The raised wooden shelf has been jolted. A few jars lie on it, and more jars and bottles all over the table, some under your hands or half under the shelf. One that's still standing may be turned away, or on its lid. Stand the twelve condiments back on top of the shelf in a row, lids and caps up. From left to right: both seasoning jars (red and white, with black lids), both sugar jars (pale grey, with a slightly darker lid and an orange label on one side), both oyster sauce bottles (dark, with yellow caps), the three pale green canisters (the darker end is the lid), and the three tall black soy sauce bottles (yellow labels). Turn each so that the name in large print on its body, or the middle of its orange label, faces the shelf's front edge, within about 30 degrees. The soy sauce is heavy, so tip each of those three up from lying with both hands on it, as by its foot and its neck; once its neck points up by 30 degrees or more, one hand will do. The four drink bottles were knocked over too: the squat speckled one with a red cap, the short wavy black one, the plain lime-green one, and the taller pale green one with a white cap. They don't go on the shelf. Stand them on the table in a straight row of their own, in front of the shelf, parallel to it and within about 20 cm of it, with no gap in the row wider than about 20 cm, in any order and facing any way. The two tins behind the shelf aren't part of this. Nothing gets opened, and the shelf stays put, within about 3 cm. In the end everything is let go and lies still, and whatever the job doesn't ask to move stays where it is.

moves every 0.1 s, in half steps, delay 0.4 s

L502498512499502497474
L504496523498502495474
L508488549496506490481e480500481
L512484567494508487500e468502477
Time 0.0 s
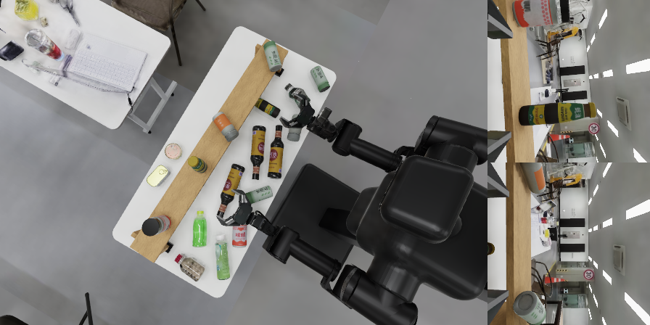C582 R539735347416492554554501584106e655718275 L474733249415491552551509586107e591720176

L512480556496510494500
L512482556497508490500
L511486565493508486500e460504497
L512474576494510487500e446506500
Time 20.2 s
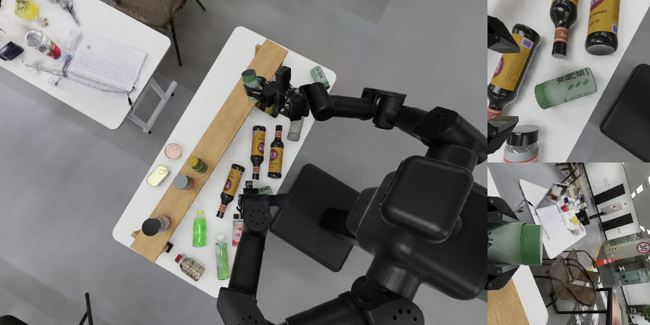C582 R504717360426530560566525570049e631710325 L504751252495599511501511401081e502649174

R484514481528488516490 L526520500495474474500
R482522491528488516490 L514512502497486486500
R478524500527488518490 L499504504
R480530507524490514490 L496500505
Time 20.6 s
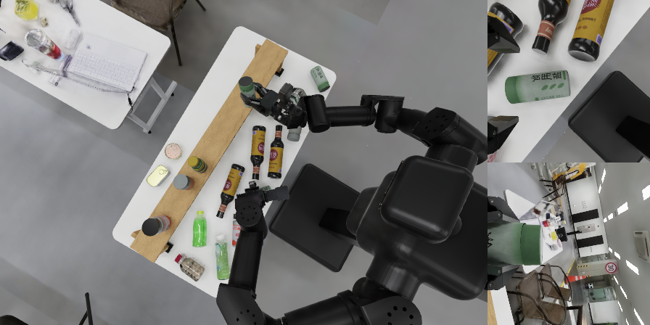C582 R500715353418506556556517581049e632712322 L512755252514599507521504402081e502655175

R483532506517492511490
R486524503512496507490
R489518500507498503490
R493514497
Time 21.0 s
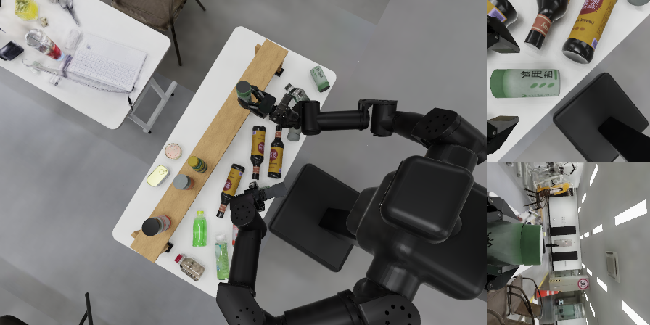C582 R497719352414484548547506588049e627713319 L515757252522597507529500404081e502657175

R495514496503498503490
R493512495
R493514495
R495510496504498501490
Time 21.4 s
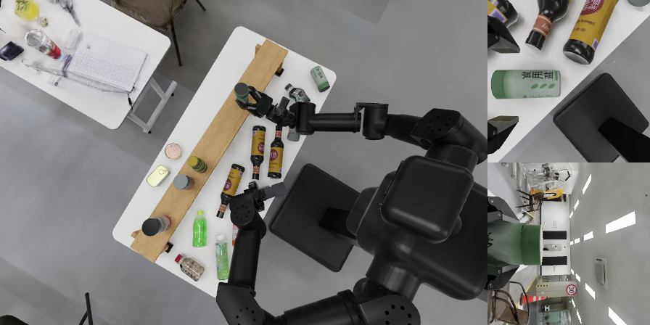C582 R495724353413477544545501589049e620713316 L514757252522597507530500404081e502657175

R496508494
R495504496
R496498494e493496506
R499498493e497496507
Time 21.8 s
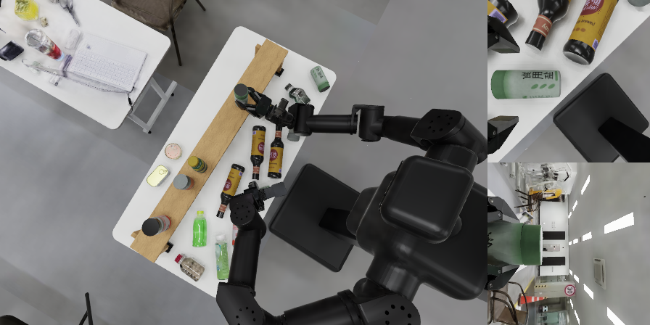C582 R494727354413475543544501590049e616713315 L514757252522597507530500404081e502657175

R500498496
hold
hold
hold
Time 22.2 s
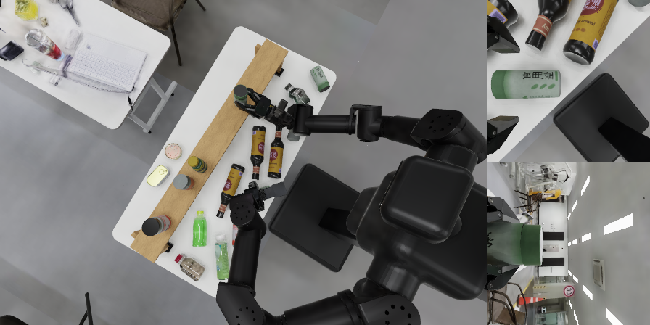C582 R494728353413474543544500590049e614713315 L514757252522597507530500404081e502657175

hold
hold
hold
hold
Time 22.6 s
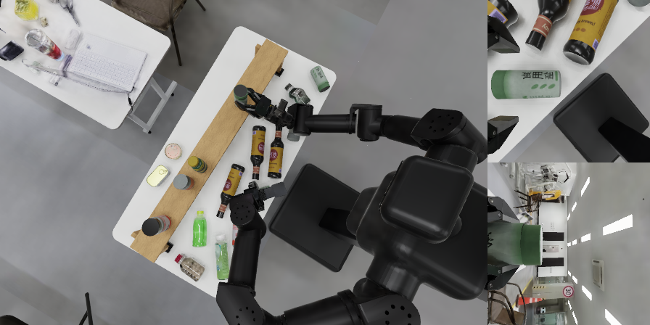C582 R494727353413474542544500590049e614712315 L514757252522597507530500404081e502657175

hold
R501500503500500500532 L502510501
R501498503500500500532 L504520501500498500500
R501502503500500500525 L506542500
R502506501500500500508 L508558501498498499500
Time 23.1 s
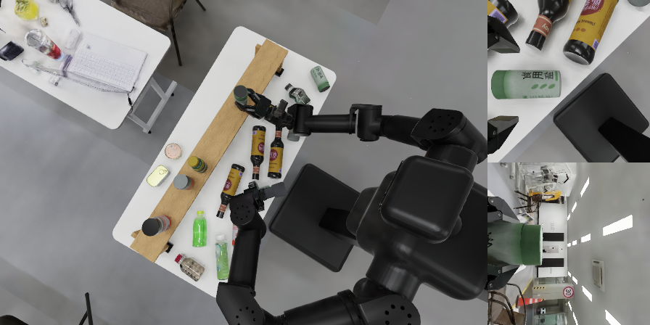C582 R494728353413474542544500590049e614712315 L514757252522597507530500404081e502658175

R508506497 L515566500
R511502494e514498512 L517564500
R529508488e535502514 L515552500
R541510478 L513542499
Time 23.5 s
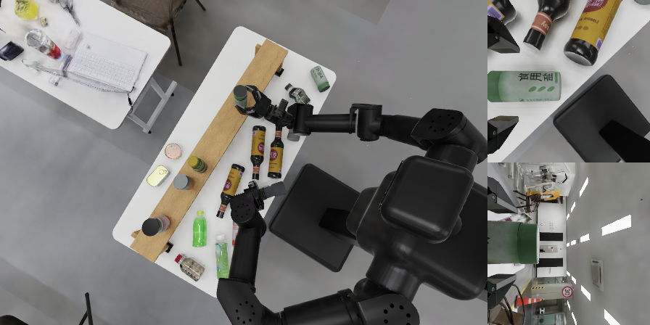C582 R494727353413473542544500590079e615712315 L514763253521597508531501405081e502660177

R557518471 L509526499e506522502
R565522468 L505516498e505516498
R542516480 L503506499501498498460
R516512491 L500502500501498498460
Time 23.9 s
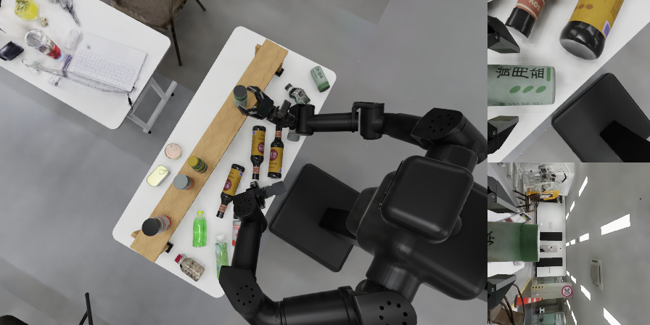C582 R497727352414473542544501590079e618713317 L517774254521597507531500405081e503666182

R503504499 L502500501500500500462
L500500500500500500481
L500498500500500500483
L500498500500500500483
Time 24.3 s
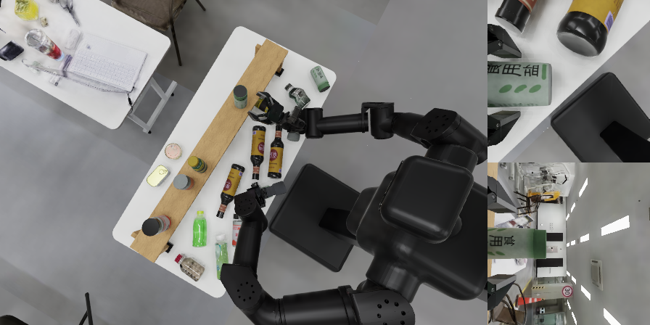C582 R506729347413473542544500590079e628714317 L518777254522597507531499405061e504669183

L500500500500500500483
L500490500
L500482500
L500462500
L499452502
L498460506
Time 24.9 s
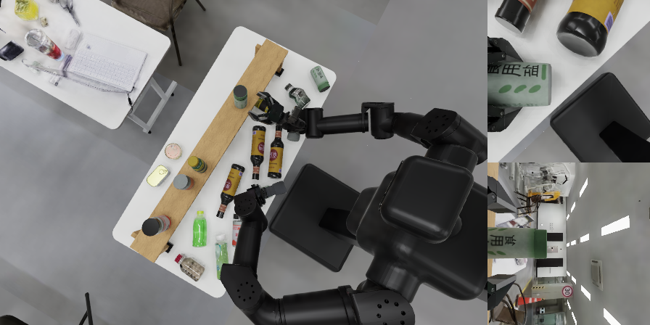C582 R507729347413473542544500590079e628714317 L518777253522597507532499405050e504669182

L499468504
L499470502
L499472504
L499476504
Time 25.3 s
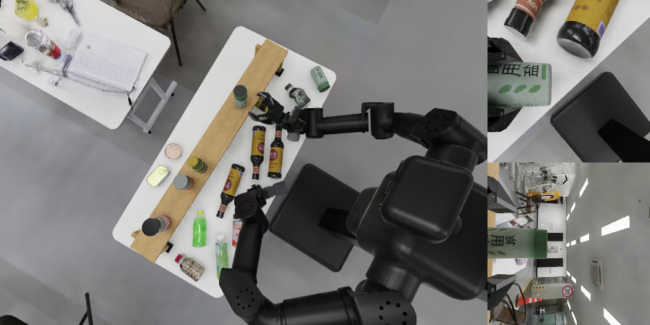C582 R507730347413473542544500590079e628714317 L518771253522597506531499405050e503666180

L501480503
L501486503
L499486502
L499482502
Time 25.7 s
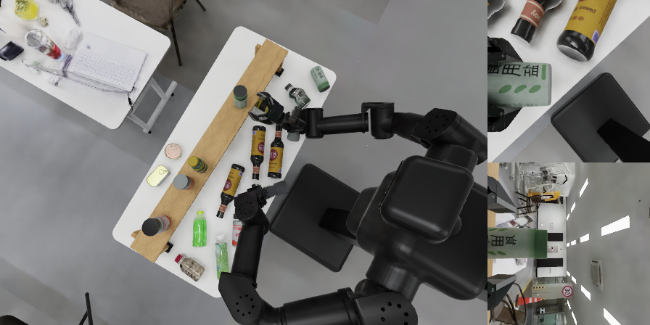C582 R507730347413473542544500590079e628714317 L518766253522597506531499405050e503663178

L499480504
L499488502
L499494502
hold
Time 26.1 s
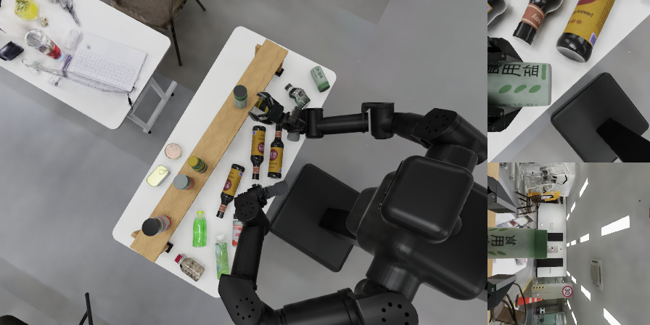C582 R507730347413473542544500590079e628714317 L518763253522597506531499405050e502662178

hold
hold
hold
hold
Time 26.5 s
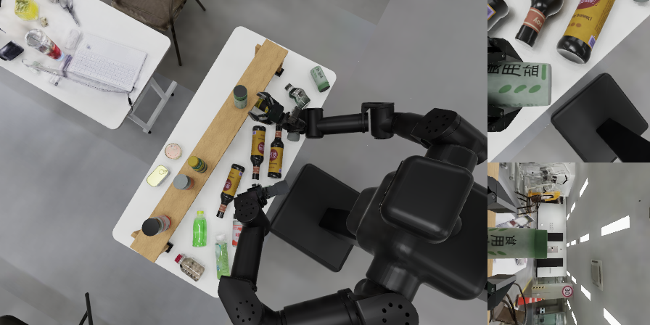C582 R507730347413473542544500590079e628714317 L518761253522597507532499405050e502661177

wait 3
R506504500498502495495 L495494507503502503490
R513508501495502491495 L493488512504504506490
R527518502491500485500 L482474529506510513490
R540530503489502478500 L473462545510514519490
R548534500488502476500 L472456553511518522490
R548534498486502475500 L473456552511518522490
R539526499489502478500 L478464543509514516490
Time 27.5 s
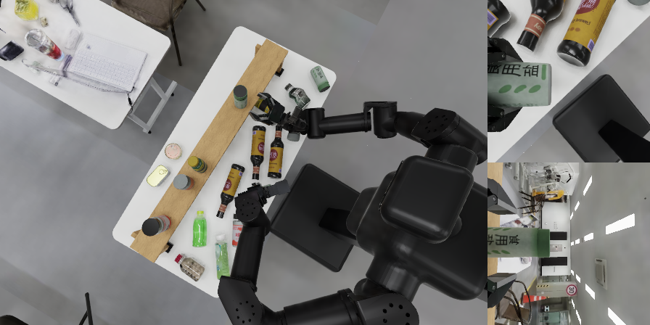C582 R508731347413479544545501590076e632713319 L516759255519598508529502404050e502660178

R537524500489500480500 L478464543509514516490
R540526501486502477500 L474458548509516521490
R535522503491502479500 L477462542508514518490
R532518500490502481500 L478462543508514518490
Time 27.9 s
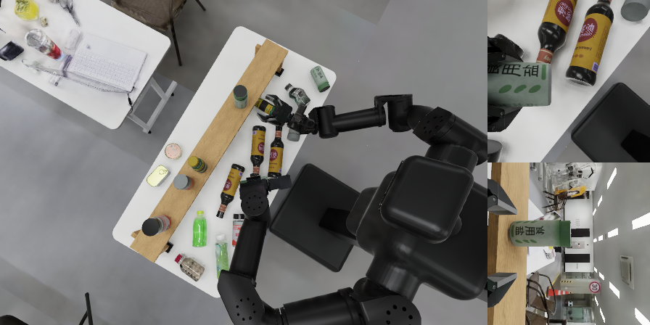C582 R517738347412498547547501588075e644710324 L511751265505599513517512402050e501655182

R536524502486502475500 L472460547509516521490e500490517
R530516501490500481500 L477466542509514516490e499494513
R531514504491502479500 L474468543510514517490
R536526502485504472500 L471464551512518524490
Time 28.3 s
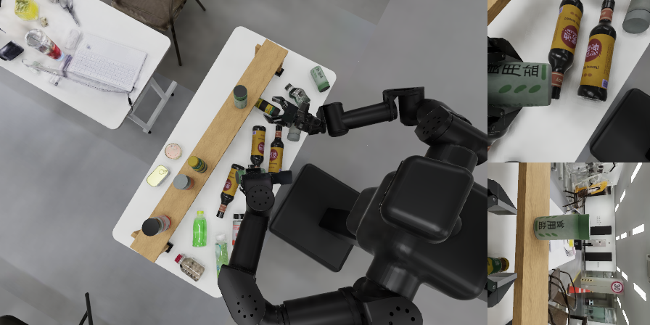C582 R524744347414516548548502587075e652705328 L506743274494598519505519402050e500651186

R523510503490502483500 L479474537508512518490
R520508504490502481500 L480478533508514518490
R529518503485502472500 L469476544510520523490
R526510506484502470500e501482518 L466472551513522527490
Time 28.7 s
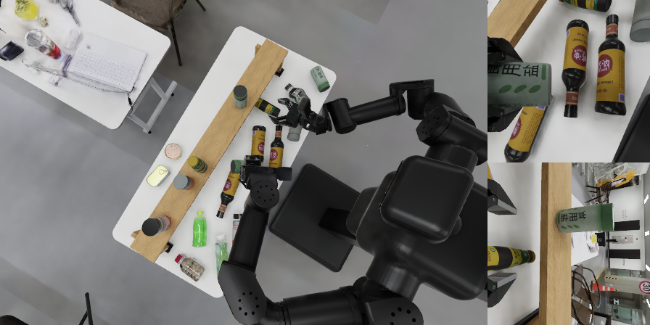C582 R531750347419536547551502586075e656701332 L500736283483595527491526404050e500649189

R521506506484502470500e492488514 L465472550512520529490
R516504504483504472500 L468474547510520528490
R515504506485504472500 L467474549513520527490
R503494508493502486500 L469478546513520527490e501502513
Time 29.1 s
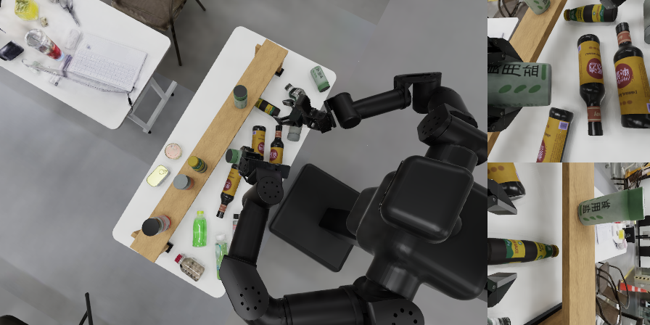C582 R538755347429556543553501585075e658696336 L495730291472589537474530408050e500646193

R494490509 L470482542510520528490
R499496504 L476490538511520526490
L478496534511522526490
L475500529511520526490
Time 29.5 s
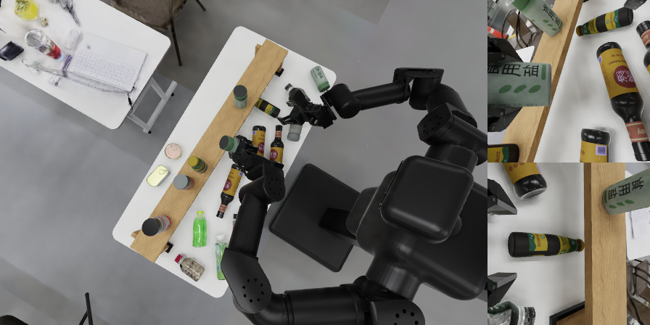C582 R542758347444574537555500584075e655695339 L489724302462578550455531417050e501644197

L474504526512520529490
L479508526512520529490
L480510522511520526490
L480512522511520526490
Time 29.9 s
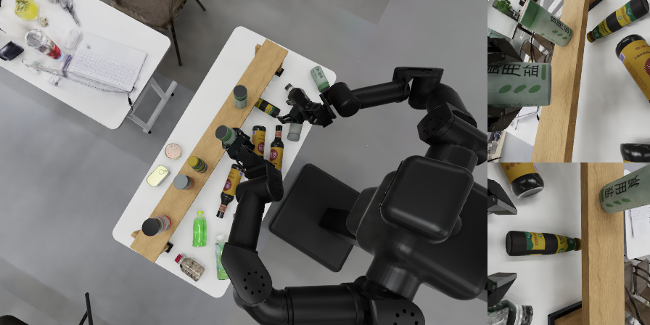C582 R542757347444574537555500583075e655694339 L484721310457564563436527428050e501645199

L475516520511518526490
L478524517511520526490
L477528514511520526490e505550509
L479536509508516523490e508552507
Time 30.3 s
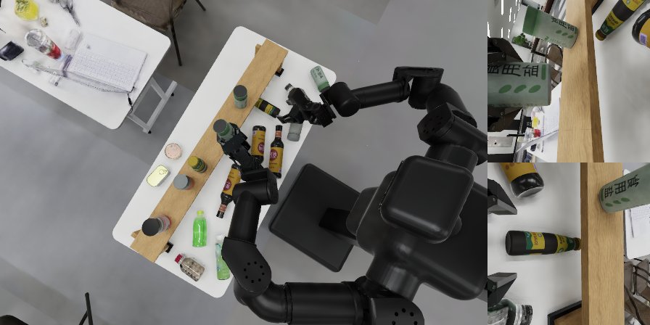C582 R542757347444574537555500583075e655694339 L480721316456548576421519442050e501648201

L484536507507510516490
L491528505504508510490
L495524502501506507490
L495520502
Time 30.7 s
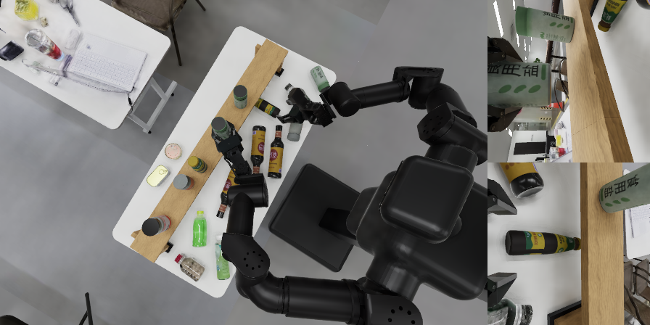C582 R542757348444574537555500583075e655694339 L475724320460533586411507456050e502655203

L499520504
L499518502501502503490
L499516502
L499516502501502503490
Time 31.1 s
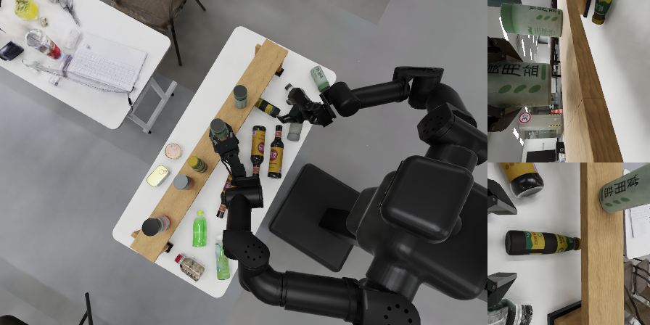C582 R542757348444574537555500583075e655694339 L473729321462528588408502460050e503662205

L501512503
L499508502
hold
hold
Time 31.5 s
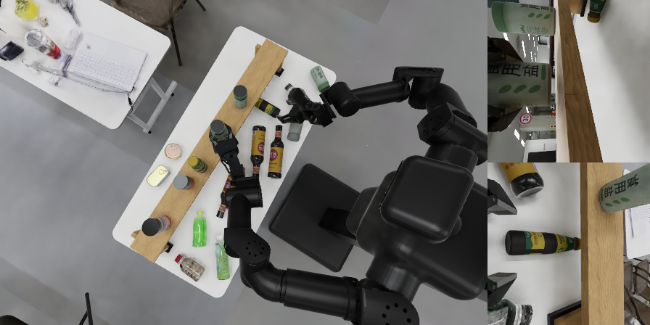C582 R542757348444574537555500583075e655694339 L473732321462527589408501461050e504664206

hold
hold
hold
hold
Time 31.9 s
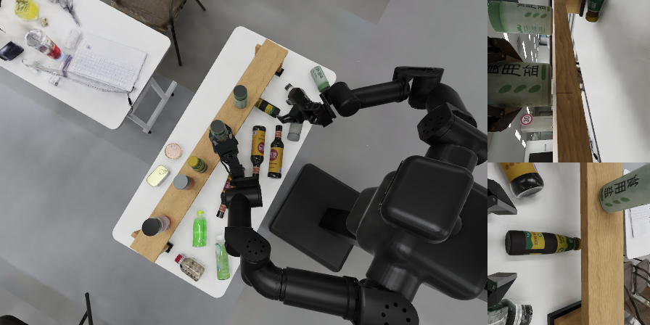C582 R542757348444574537555500583075e655694339 L473733321463526589408500461050e505666207

hold
R493508501 L501498498500500500532
R487514506 L501496498500500500532
R477530510 L499498497498500499524
R468542515 L500502496498500499507
R462550519 L502500490
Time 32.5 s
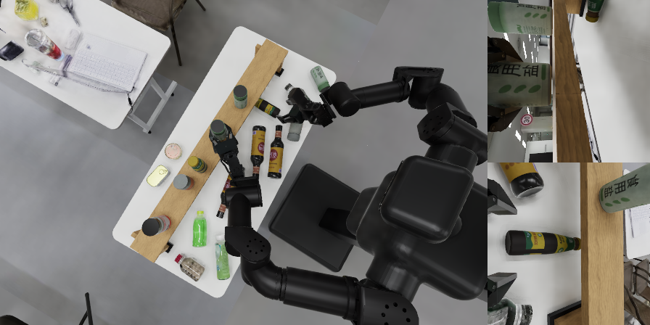C582 R541757348444574537555500583075e654695339 L473733321463526589408500461053e505666207

R459552522 L506500485
R461548521 L511492468
R465542518 L516486455
R473532513 L521480444
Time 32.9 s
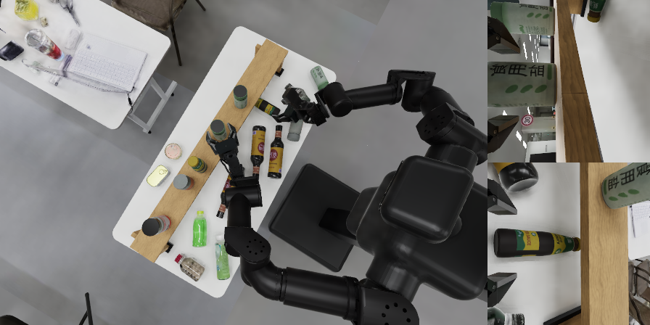C582 R536763351444574537555500584075e649698338 L473732321463526589408500462080e504665206

R479524509 L525478439
R490514504 L515486458
R493508501 L504498484
R495508502 L501500496
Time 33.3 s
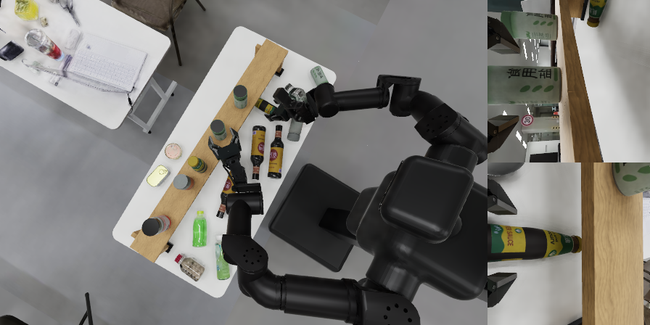C582 R529773355444574537555500584075e641702335 L476730314463526589408500462080e503662201

R496506500500500500460 L501502496
R498502499502500501460 L501502496
R499502497502500501463 L500504496
R500502496500500500478 L500504496
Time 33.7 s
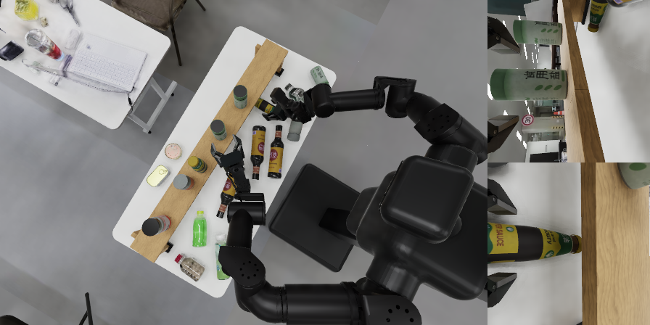C582 R527775357444574537555500583075e638703334 L478727308463526589408500462080e501658195

R499502497500500500478
R499502497500500500478
R500490496
R501480498
